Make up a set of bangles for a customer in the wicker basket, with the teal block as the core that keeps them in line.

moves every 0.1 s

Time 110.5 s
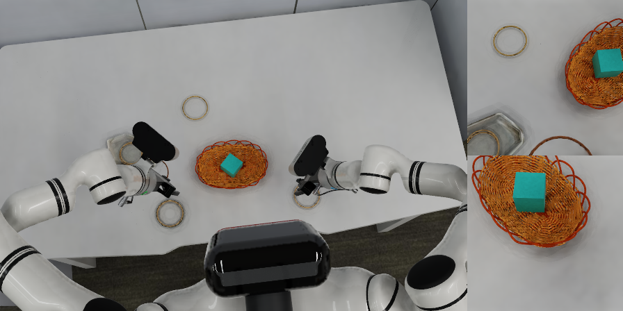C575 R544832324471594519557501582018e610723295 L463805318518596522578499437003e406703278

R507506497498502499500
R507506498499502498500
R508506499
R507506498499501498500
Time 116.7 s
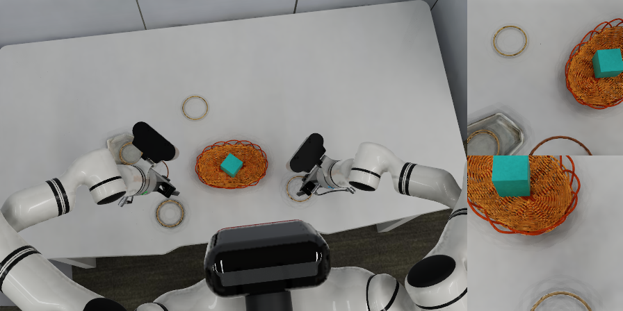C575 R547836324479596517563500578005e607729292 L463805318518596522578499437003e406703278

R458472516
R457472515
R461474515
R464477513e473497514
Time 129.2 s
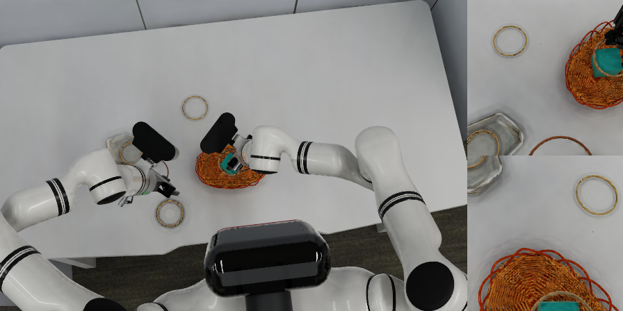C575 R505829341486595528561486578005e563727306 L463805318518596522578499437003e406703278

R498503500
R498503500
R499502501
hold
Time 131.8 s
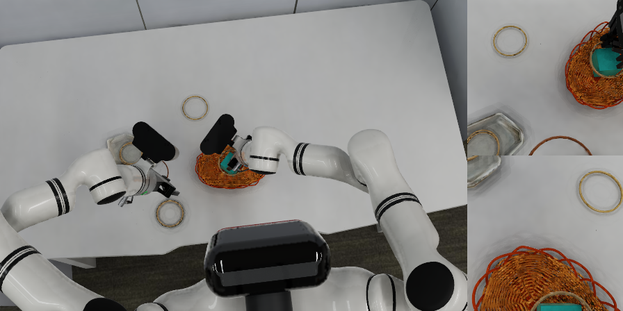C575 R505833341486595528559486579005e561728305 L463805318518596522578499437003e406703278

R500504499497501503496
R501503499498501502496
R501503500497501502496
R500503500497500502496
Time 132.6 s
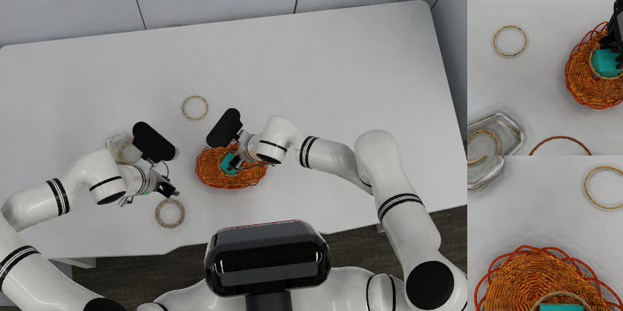C575 R505835341480596520560496580005e563729304 L463805318518596522578499437003e406703278

R501504500497501502496
R500504499497501502496
R499504498
R500504498
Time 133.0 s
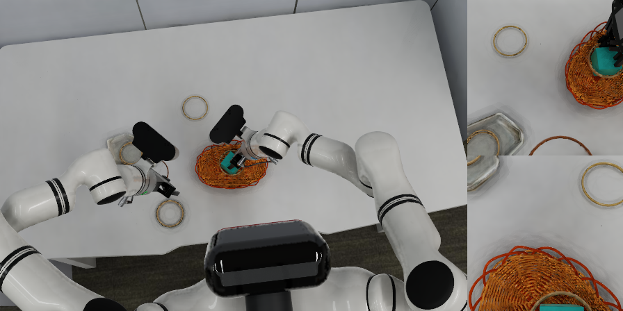C575 R505836342478596518561499579005e563730304 L463805318518596522578499437003e406703278

R499504498e498498501
R500504498e498497501
hold
hold
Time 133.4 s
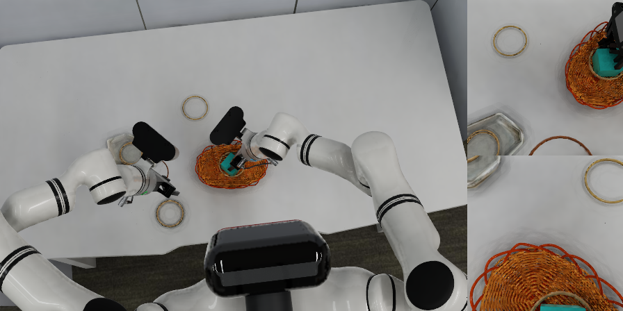C575 R505838341478596517561500579005e562730304 L463805318518596522578499437003e406703278

hold
hold
R500499501500500500514
R500499502500500500505
hold
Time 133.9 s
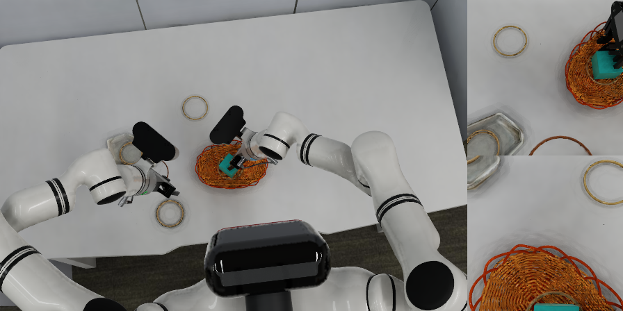C575 R505837342478596517561500579010e562729304 L463805318518596522578499437003e406703278

hold
hold
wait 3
R500497499
R500493499
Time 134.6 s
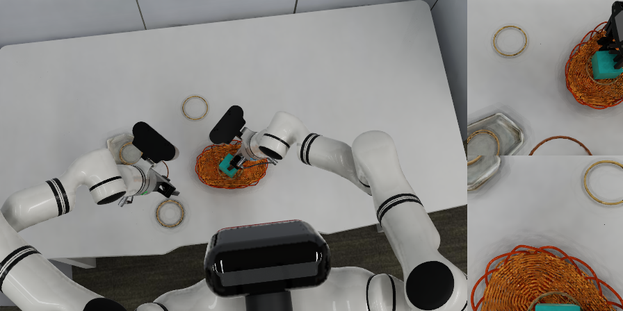C575 R505837341478596517561500579008e563729304 L463805318518596522578499437003e406703278

R501491501
R502491502
R502491502
R502490501
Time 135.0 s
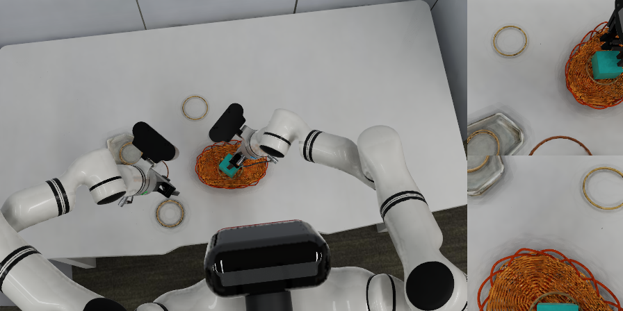C575 R505833341478596517561500579008e565727306 L463805318518596522578499437003e406703278

R506489500 L504502501
R509489499 L507504502
R512490499 L509505502
R513490498 L509505501500499500497
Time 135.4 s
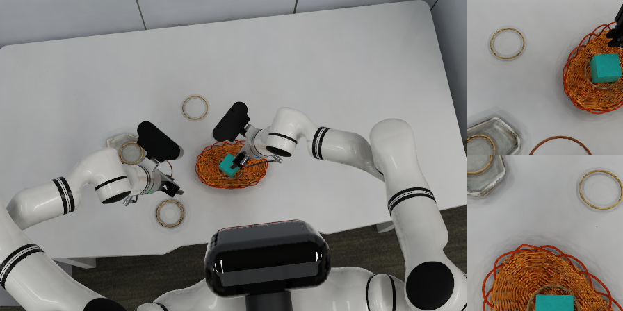C575 R507829340478596517561500579008e569724308 L466806319518596522578499437003e407704279

R513491497 L507504501
R514492497 L506503501
R515493497 L505503501
R515493497 L506503501
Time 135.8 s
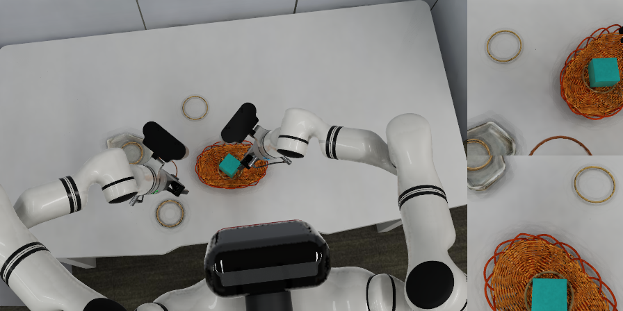C575 R512825338478596517561500579008e576721309 L468808319518596522578499438003e409706281

R515493497 L505503501
R514493497 L505503501
R515493497 L505503500
R512495498 L504503500
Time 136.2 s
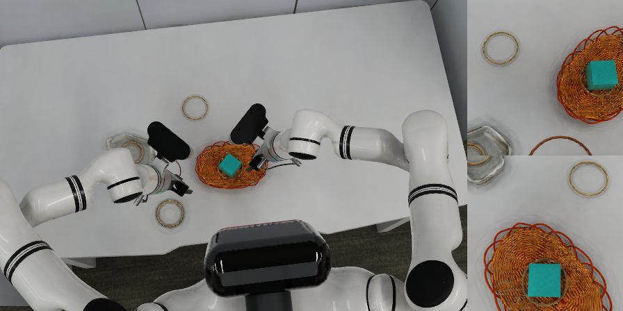C575 R516822336478596517561500579008e581719310 L470809319518596522578499438003e411708282

R512495498 L504503501
R512494496 L504503501
R514493496 L505503501
R515493496 L505503501
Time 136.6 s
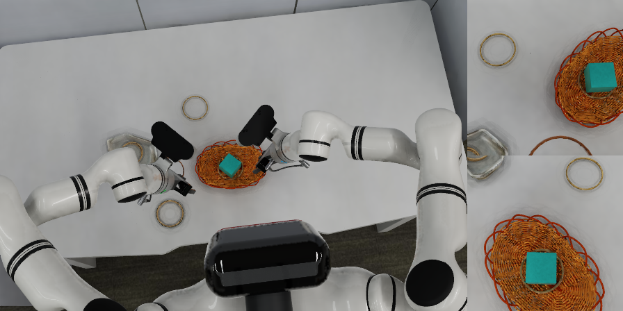C575 R520819335478596517561500579008e586717310 L472810320518596522578499438003e412709283

R515492497 L505503501
R514492497 L505503501
R514493497 L505503501
R512494497 L505503500
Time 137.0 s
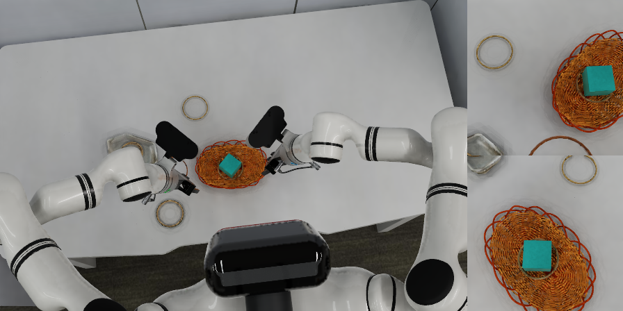C575 R525816333478596517561500579008e591714309 L474811320518596522578499438003e413710284

R513493497 L505503500
R513492497 L505503501
R514493497 L506503501
R514493496e516497494 L506504501
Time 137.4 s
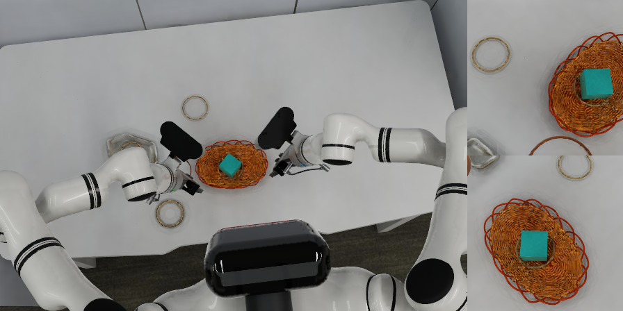C575 R529813331478596517561500579008e595712308 L476812321518596522578499438003e415712285

R514492496e516497494 L506504501
R514493496 L506503501
R512494497 L505503501500499501497
R512494496 L506504501
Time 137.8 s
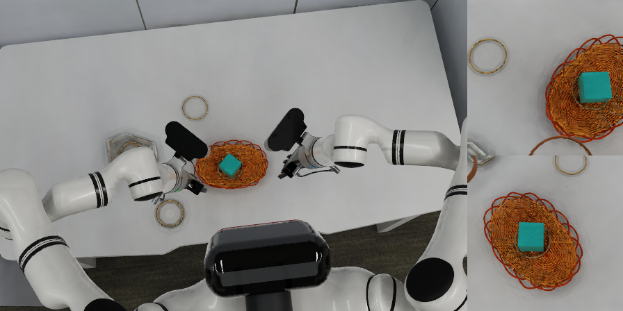C575 R533810330478596517561500579008e600711306 L478813321518596522579500438003e417713286

R513493496 L509505501e507510501
R514493496 L510505501e507510501
R513493496 L509505501
R509495497 L506504501
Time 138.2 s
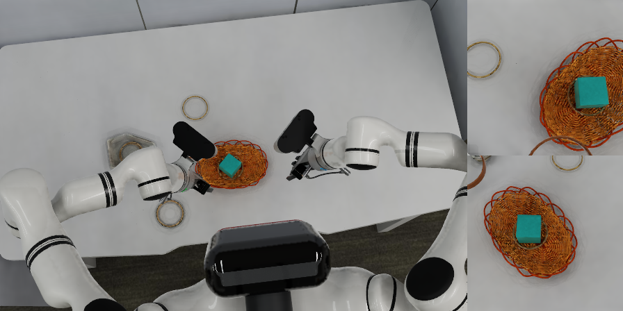C575 R538807328478596517561500579008e605708305 L481815321517596522579500439003e420716287

R507497498 L507504501
R506497498 L508505501
R506497497 L509505501
R505497498 L509504501
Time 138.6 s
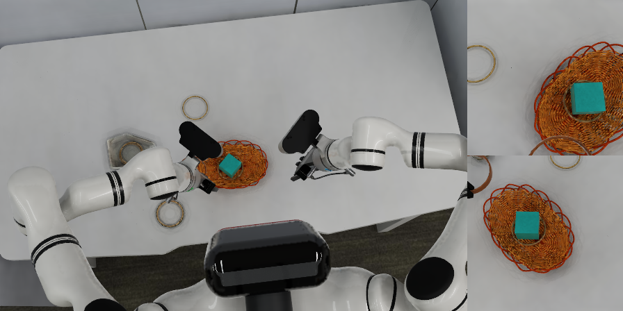C575 R540806327478596517561500579008e607706304 L485817322517596522579500439003e423718288

R504498498 L507503501
R502499499 L506503501
L505503501
L506503501
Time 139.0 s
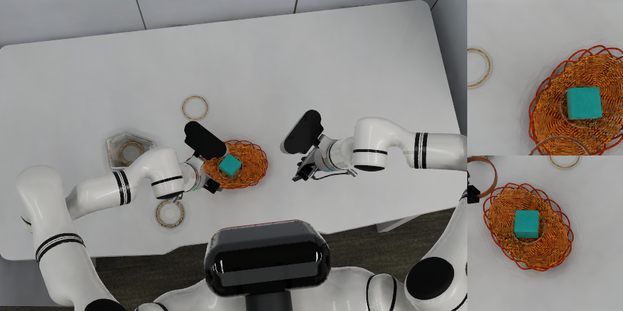C575 R541805327478596517561499579008e608706304 L487818323517596522579500439003e425720289

L505503501
L504503500
L504503500500499500497
L504502501
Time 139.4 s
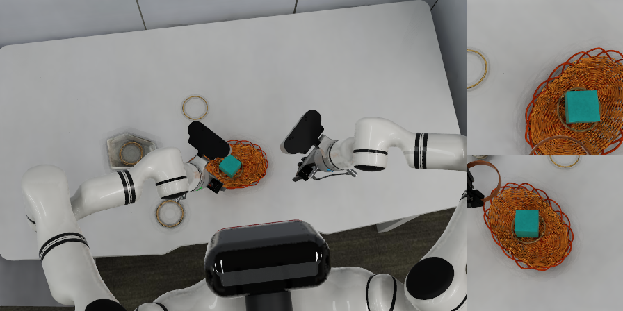C575 R541805327478596517561500579008e608706303 L489819323517596522579500439003e427721289

L504502501
L503502501
L502501500
L502501500
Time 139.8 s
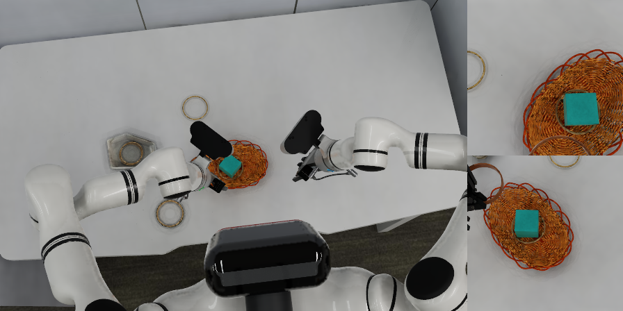C575 R541805327478596517561500579008e608706303 L490819323517596522579500439003e428721289

L503501500
L503502500
L502502500
L502502500
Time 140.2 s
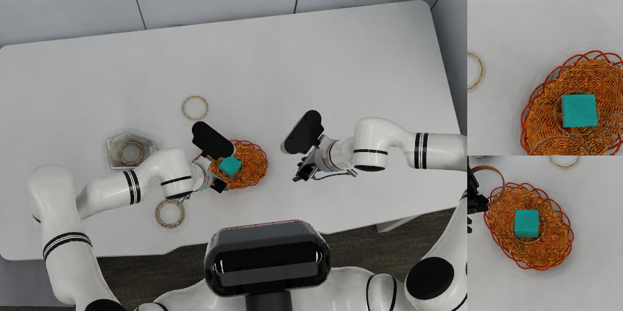C575 R541805327478596517561500579008e608706303 L490820323517596522579500439003e429722290

L503501501
L503501501
L503501500
L503502500
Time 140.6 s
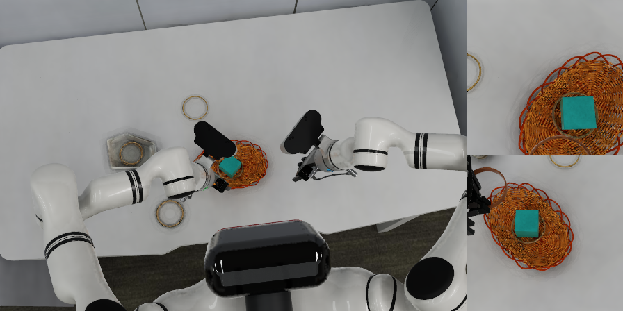C575 R541805327478596517561500579008e608706303 L491820323517596522579500439003e430722290

L503502500
hold
hold
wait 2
L505502503499500498497
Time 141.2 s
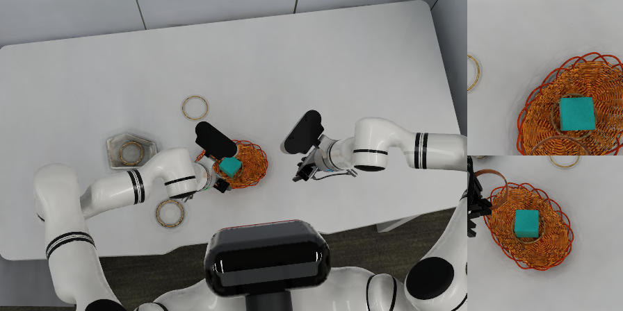C575 R541805327478596517561500579008e608706303 L492821324517596522579499439003e431722290

L510504506498500497497
L510503505498500497497
L512503504498501497497
L511504505498501497497
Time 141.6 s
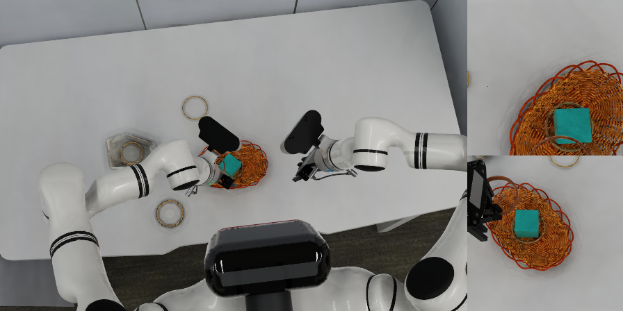C575 R541805327478596517561500579008e608706303 L495822325521596519579496439003e432723291

L512504505498500497497
L508502503
L508502503499500498497
L509503504499501497497
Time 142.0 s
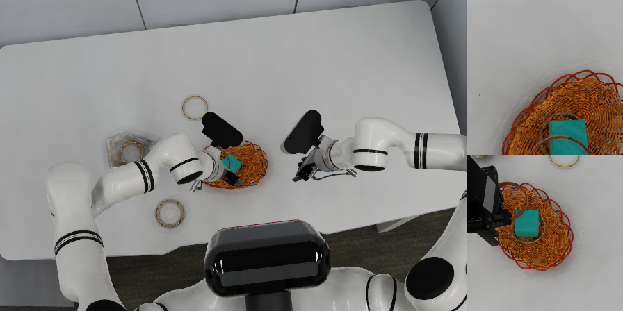C575 R541805327478596517561500579008e608706303 L498824327523596518579492439003e435724291

L509503503498501497497
L508502503
L507501503499500498497
L507502502
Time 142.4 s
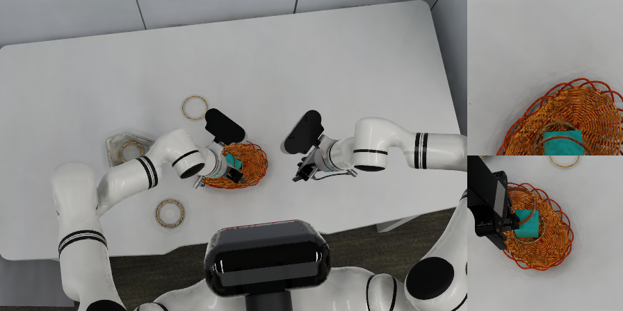C575 R541805327478596517561500579008e608706303 L501825329526595515578488438003e437725291

L505503502499500499497
L506502501498500499497
L506501502
L505502502499500498497
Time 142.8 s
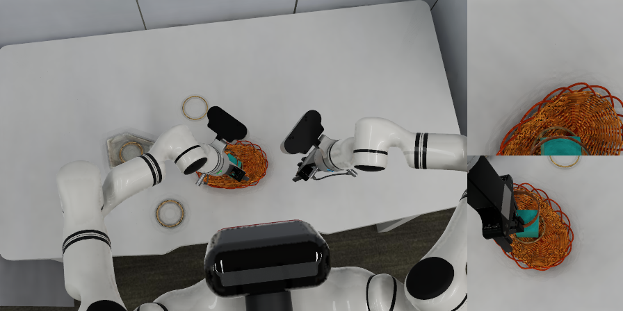C575 R541805327478596517561500579008e608706303 L503826329527595514578487438003e439725292

L504502501
L503501500
L503501500
L503502501499500499497
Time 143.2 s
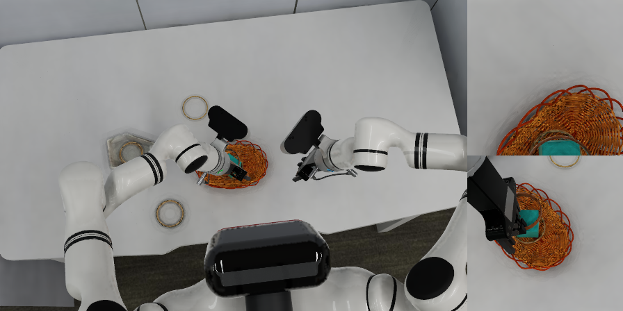C575 R541805327478596517561500579008e608706303 L504827330529595513577485438003e440726292

L503502501
L503501501
L503501501500501499497
L503501501
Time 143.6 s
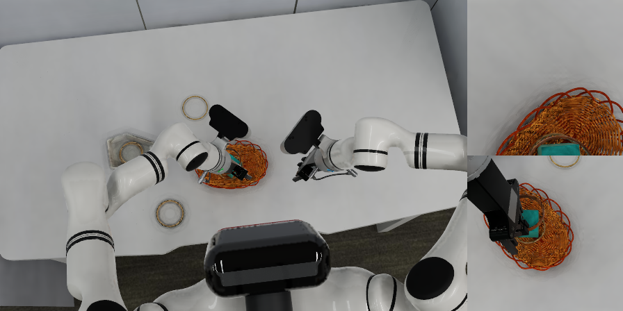C575 R541805327478596517561500579008e608706303 L505827330529595513577485438003e441726292

L503502500499500498497
L503502500
L501502500
L501502499
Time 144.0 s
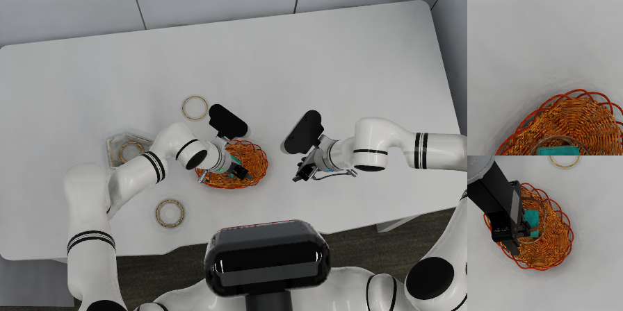C575 R541805327478596517561500579008e608706303 L505828331531594512576483438003e442727291

L501502500
L501503500
L501502500
hold
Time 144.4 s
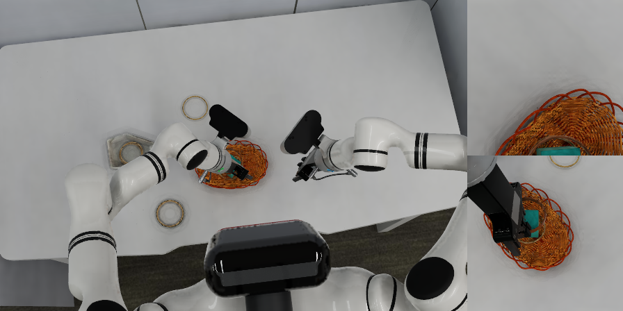C575 R541805327478596517561500579008e608706303 L505829331531594512576483438003e442728291

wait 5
L500501499
L500502499
L500503499
L499503500
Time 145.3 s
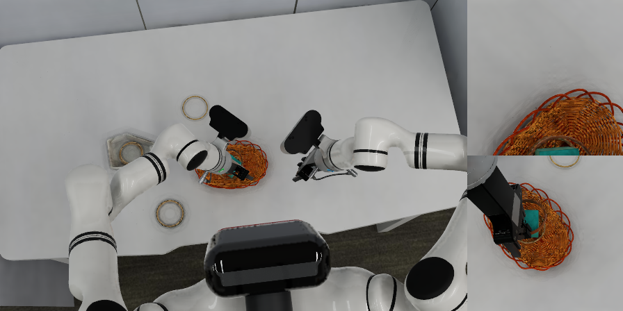C575 R541805327478596517561500579008e608706303 L506830330531594512576483438003e443728291

L499503500
L500503500
L500503499
L500503499
